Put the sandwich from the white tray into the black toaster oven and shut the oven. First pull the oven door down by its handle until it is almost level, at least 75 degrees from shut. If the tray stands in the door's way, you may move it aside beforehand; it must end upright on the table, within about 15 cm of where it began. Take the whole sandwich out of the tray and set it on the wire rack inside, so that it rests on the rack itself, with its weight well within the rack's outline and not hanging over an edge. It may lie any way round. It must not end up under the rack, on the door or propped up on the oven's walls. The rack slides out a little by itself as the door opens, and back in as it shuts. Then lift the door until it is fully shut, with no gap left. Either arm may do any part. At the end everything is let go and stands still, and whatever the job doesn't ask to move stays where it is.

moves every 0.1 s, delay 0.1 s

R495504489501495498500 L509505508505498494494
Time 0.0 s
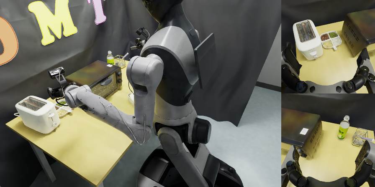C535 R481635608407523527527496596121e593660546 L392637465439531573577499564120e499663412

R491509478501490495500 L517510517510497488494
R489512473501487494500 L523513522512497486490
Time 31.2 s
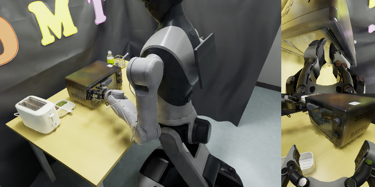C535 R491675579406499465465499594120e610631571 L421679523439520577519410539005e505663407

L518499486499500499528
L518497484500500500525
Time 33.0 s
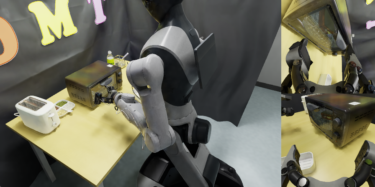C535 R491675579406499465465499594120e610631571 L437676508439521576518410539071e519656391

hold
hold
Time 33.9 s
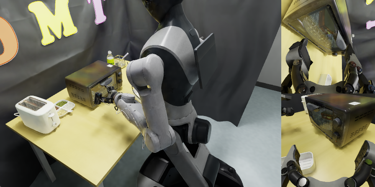C535 R491675579406499465465499594120e610631571 L437676508439521576518410539071e519656391

done
